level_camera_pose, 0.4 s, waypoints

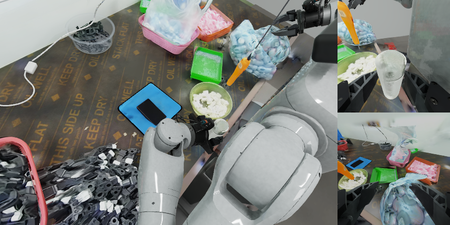R 546 464 749, -78 59 23, 29 2 96, 79. L 276 615 308, 83 43 36, 39 0 -92, 53. Camera 747, 14 85 51, 99 -16 0
R637616437422559523529502596079 L569654327583543536539500408053

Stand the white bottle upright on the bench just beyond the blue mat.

L544647344562542566573500431012
